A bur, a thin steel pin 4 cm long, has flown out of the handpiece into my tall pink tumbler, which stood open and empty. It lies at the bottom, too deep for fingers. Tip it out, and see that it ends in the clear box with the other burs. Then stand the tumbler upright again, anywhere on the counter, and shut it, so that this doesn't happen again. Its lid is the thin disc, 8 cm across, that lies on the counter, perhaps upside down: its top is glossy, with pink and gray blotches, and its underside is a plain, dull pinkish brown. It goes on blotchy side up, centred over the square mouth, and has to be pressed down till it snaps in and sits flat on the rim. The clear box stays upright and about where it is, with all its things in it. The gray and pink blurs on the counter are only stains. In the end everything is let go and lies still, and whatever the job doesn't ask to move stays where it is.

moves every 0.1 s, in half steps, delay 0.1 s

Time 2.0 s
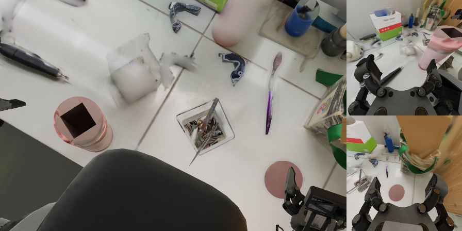C581 R572757266531530590594501467121e517729139 L427747312592519535536498407121e365704217

L510524429501512493500
L513522432501512493500
L512520435501510493500e484464502
L512518441502510495500e474456515
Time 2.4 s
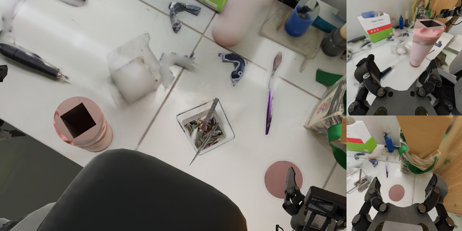C581 R572757266531530590594501467121e517729139 L429751299595513529529500404121e363699216

L511520442498512496500
L510516455500508496500
L506510474e482476520
L504506479499504498500e480472525
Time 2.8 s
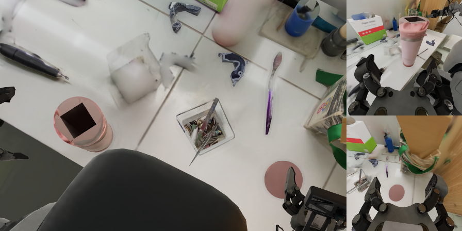C581 R572757266531530590594501467121e517729139 L431754290597510524524500403121e360694218

L505508474499506498500
L504508479
L504506483499502498500
L504504483501504497500e492490512
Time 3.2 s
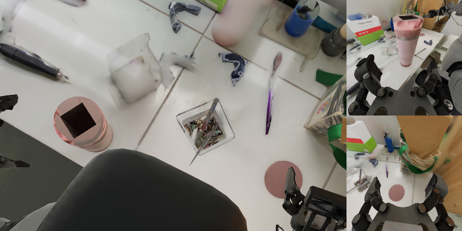C581 R572757266531530590594501467121e517729139 L432755286597509521521500402121e358691220

L504504483e493490514
L504504483
L504504488499502498500
L501500493
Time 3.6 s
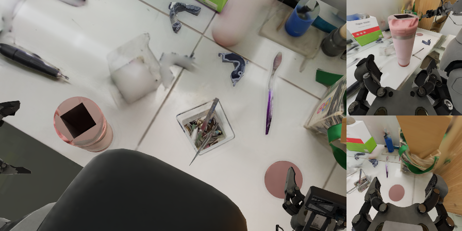C581 R572757266531530590594501467121e517729139 L432756283598508519519500402121e358690221

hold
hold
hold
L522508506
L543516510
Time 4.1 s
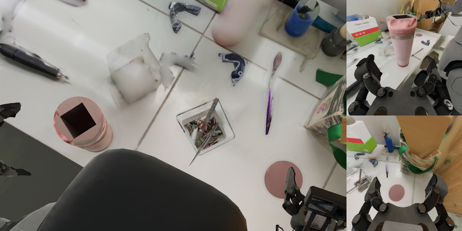C581 R572757266531530590594501467121e517729139 L433757283598508519519500402121e358692221

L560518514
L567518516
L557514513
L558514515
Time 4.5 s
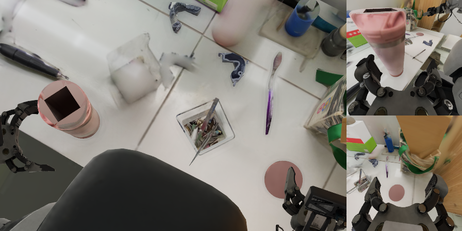C581 R572757266531530590594501467121e517729139 L445761286598508519519500402121e360700223

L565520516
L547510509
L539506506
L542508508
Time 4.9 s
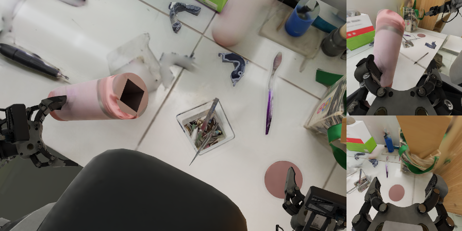C581 R572757266531530590594501467121e517729139 L456765289598509519519500402121e363707224

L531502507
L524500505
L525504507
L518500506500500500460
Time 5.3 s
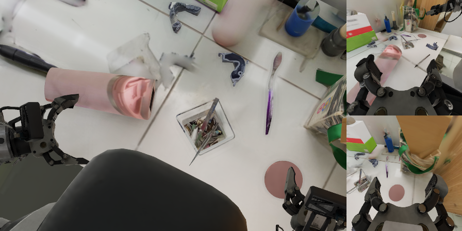C581 R572757266531530590594501467121e517729139 L461765290598508519519500402115e365710225

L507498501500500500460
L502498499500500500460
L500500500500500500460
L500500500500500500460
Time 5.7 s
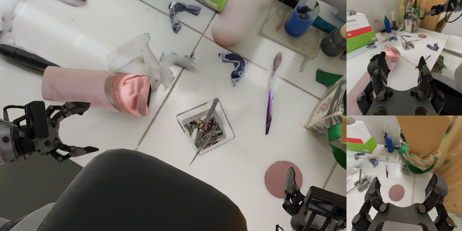C581 R572757266531530590594501467121e517729139 L461765290598508519519500402063e365711225

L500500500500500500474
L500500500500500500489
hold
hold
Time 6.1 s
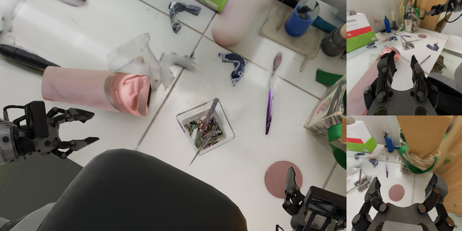C581 R572757266531530590594501467121e517729139 L461765290598508519519500402037e365711225

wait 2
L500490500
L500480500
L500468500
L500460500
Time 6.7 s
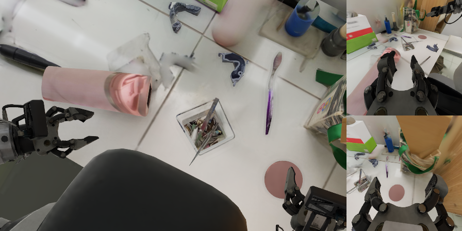C581 R572757266531530590594501467121e517729139 L461761290598508519519500402037e365709224

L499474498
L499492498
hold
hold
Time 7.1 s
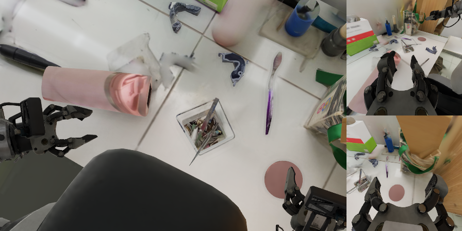C581 R572757266531530590594501467121e517729139 L461758290598508519519500402037e364707224

hold
L502502506499502509509
L503504514501502517509
L505498524503504527521
L507500527501506534516
L508496531503506533525e477480544
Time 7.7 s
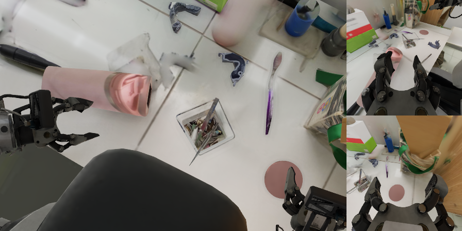C581 R572757266531530590594501467121e517729139 L462760294595527517516503401058e362705227

L508496531503506533517e477480555
L508498529501508534524
L508496531503508533516
L508498531506506534521
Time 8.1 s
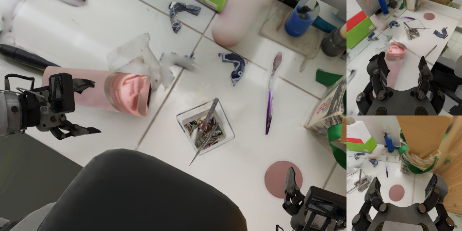C581 R572757266531530590594501467121e517729139 L463761300585551513511506401088e358703238

L510498528504506535513
L508500525503508533517
L507502523503508533510
L508506518503508533512
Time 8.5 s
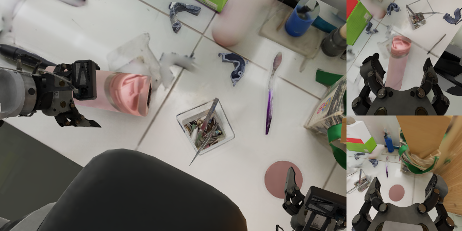C581 R572757266531530590594501467121e517729139 L463763306567573510504510401110e358699256

L507506517503508533508
L504508516502508536508
L503510514502508536500
L503510514504508535500
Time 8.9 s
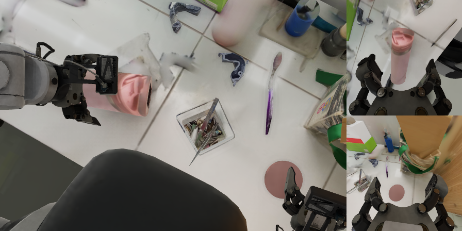C581 R572757266531530590594501467121e517729139 L462766308545589508497510401119e363700273

L505510513503506533500
L511510511502506532500
L512510508503506527500
L513504505502504514500
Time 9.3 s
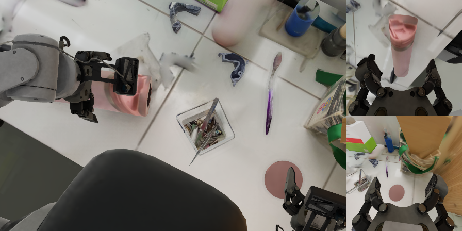C581 R572757266531530590594501467121e517729139 L462769310525597508491510401119e371707281

L509506505501504517500e534502540
L500512506500504526500e543494556
L502508506502504521500
L507506506501504519500
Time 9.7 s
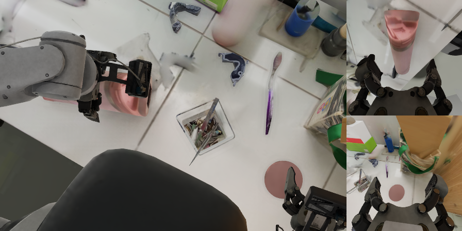C581 R572757266531530590594501467121e517729139 L462770311511599508488509401119e379708290

L502508506500504522500e538442571
L498502512503504514500
L499498509
hold
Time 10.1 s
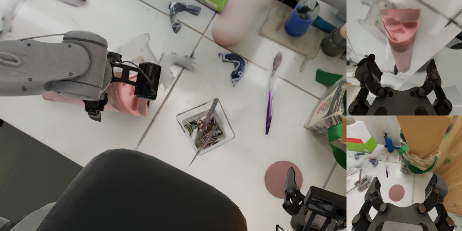C581 R572757266531530590594501467121e517729139 L462772311502600507485508401119e384703298

hold
hold
L500522504
L501544508
L502560504
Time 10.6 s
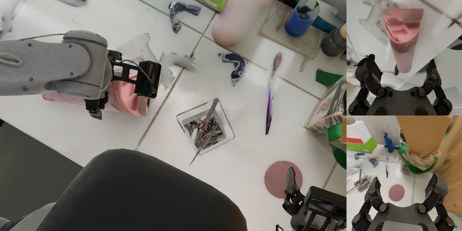C581 R572757266531530590594501467121e517729139 L463777313502600509485509401119e385703299

L503558501e511502506
L500550500e510494509
L498530505
L502524504500500500496
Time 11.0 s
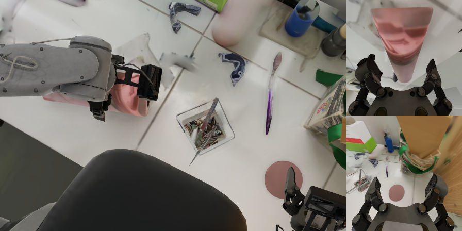C581 R572757266531530590594501467121e517729139 L463785314502600508485508401118e386704299

L504524500
L501526497
L501522497e508494510
L501516497e507490512
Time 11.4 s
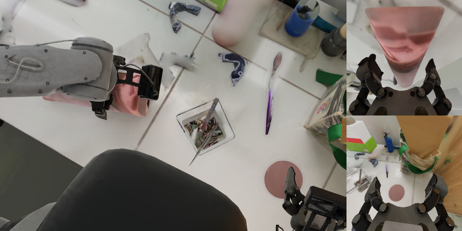C581 R572757266531530590594501467121e517729139 L463790314502600508485508401116e387705299

L501512502
L501512502
L502514499
L503512497
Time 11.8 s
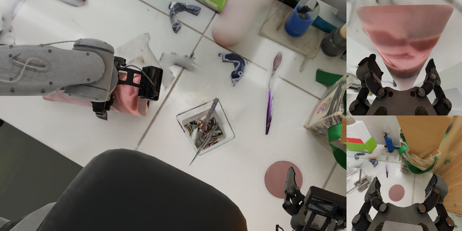C581 R572757266531530590594501467121e517729139 L463792315502600508485508401116e388704300

L502508495500500500477
L501504497500500500478e504494505
L500502496498500501486e502494506
hold
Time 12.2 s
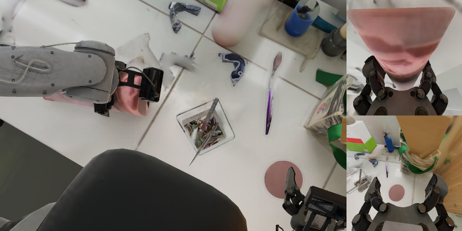C581 R572757266531530590594501467121e517729139 L463793314502600508486508401096e389704301

hold
hold
L500500500500500500476
hold
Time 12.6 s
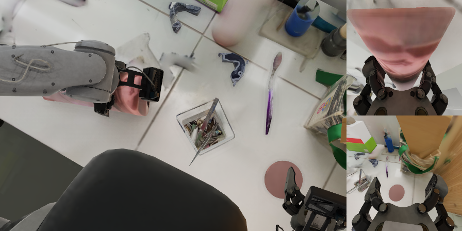C581 R572757266531530590594501467121e517729139 L463793314502600508486508401096e389704301

hold
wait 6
L502492499
L502484499
L503468501
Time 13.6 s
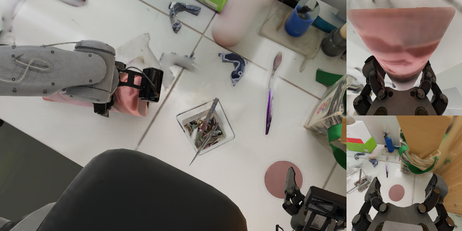C581 R572757266531530590594501467121e517729139 L463792313501600507485507401096e389703301

L502458506
L503470507
L502488506
L501496502
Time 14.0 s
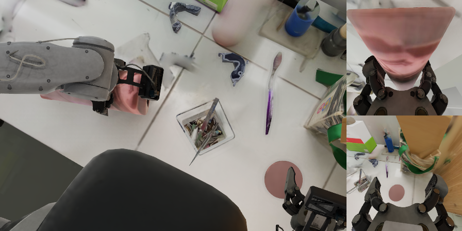C581 R572757266531530590594501467121e517729139 L463787314502600507485507401096e388702301

hold
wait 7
L508490503505508496490
L515478505512514493490
L526466505518522491490
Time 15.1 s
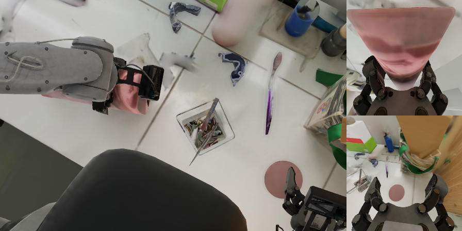C581 R572757266531530590594501467121e517729139 L466783315506599514479514403096e387700301

L532460504521528487490
L535458505523528486490
L530458505521528487490
L536464503521528487490
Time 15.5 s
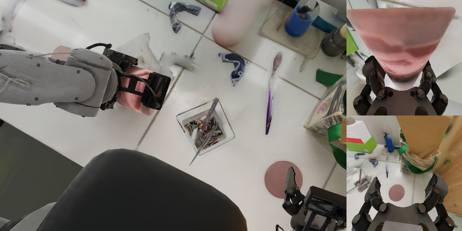C581 R572757266531530590594501467121e517729139 L472776316517595525464530412096e385698301

L537468506523526486490
L543476504520528485490
L544482506520528485490
L546488507520528485490
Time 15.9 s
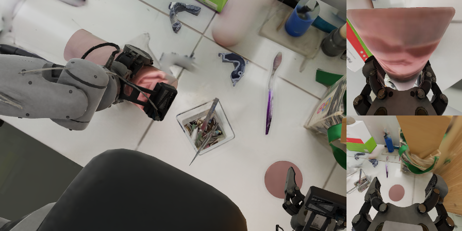C581 R572757266531530590594501467121e517729139 L481770319534587535452548426096e383697300

L548494506519528483490
L551500507517528484490
L549506508518526486490
L553508508517526484490
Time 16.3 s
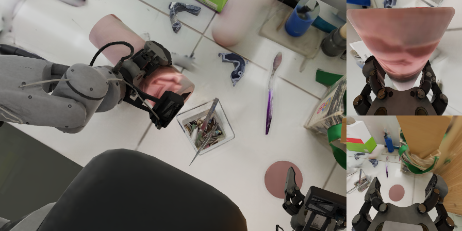C581 R572757266531530590594501467121e517729139 L491768321551576539446564446096e384698300

L557512507517528484490
L558512509519526483490
L557510507517526484490
L547510504514524488490
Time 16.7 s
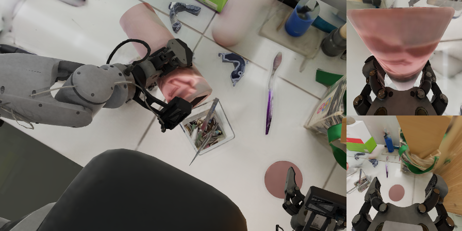C581 R572757266531530590594501467121e517729139 L504769323568563537446577466096e387700301

L537508506513518488490
L523494499519510499490
L510482492526502511490
L510474483526502511490
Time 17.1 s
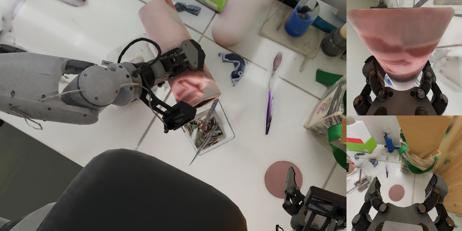C581 R572757266531530590594501467121e517729139 L508768324570558542443581484096e390703302

L513478479525504509490
L510486483523502508490
L510490483520502507490
L509490485518502508490
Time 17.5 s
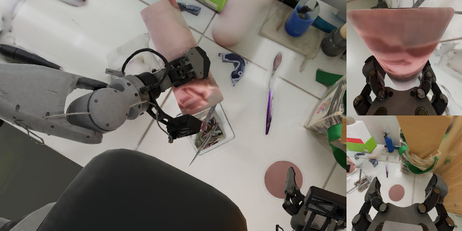C581 R572757266531530590594501467121e517729139 L509765322566555551438578497096e394704303

L509490485516502508490
L509486485516502507490
L509486485515502505490
L509488485516502507490
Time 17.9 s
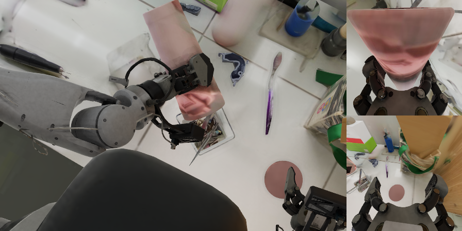C581 R572757266531530590594501467121e517729139 L510763320564552556434575505096e397706304

L509488485518500506490
L510486483518500506490
L509490481516502507490
L509492479516502507490
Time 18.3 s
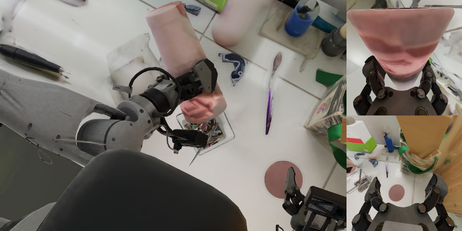C581 R572757266531530590594501467121e517729139 L511760318561548563430570514096e401709304

L508492482516502508490
L509492479518502508490
L509490481520502507490
L509494481516502507490
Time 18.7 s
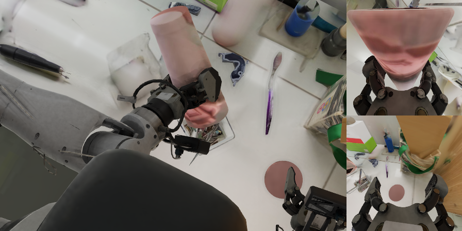C581 R572757266531530590594501467121e517729139 L512758315559542569426563525096e406713303

L508496482514500507490
L505496487513500505490e513522488
L504500490505502502490
L500502496
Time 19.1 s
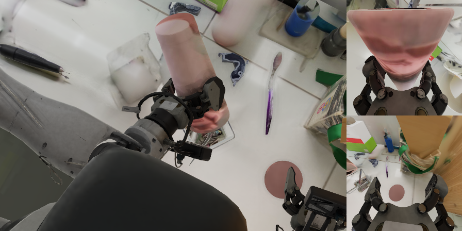C581 R572757266531530590594501467121e517729139 L513757313558539572424558529096e409715302

hold
hold
L502500499489492483490
L502500499476484467490
L498502501462474455490
